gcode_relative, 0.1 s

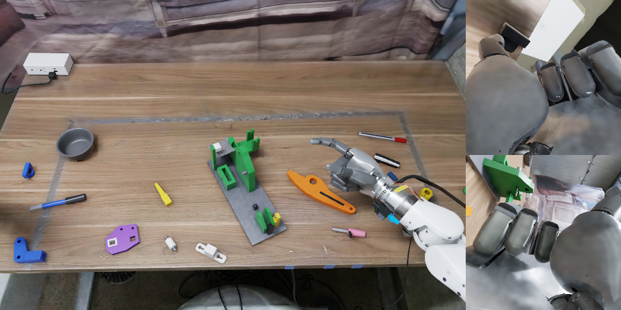R 487 -178 198, -5 98 20, -89 -13 43, 94, tips -56 -109 234, -58 -224 233, -14 -141 137, 7 -140 130, 21 -146 122. L 485 699 51, -17 4 -98, 19 98 0, 61, tips -67 136 221, -68 210 221, -25 149 131, -6 151 126, 10 156 118. Camera 37 28 877, 57 -1 -82, -3 -100 0

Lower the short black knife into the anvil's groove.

T2 G91 G1 X-0.8 Y-0.3 Z-3.1 A0.0 B0.0 C0.0 S61.9
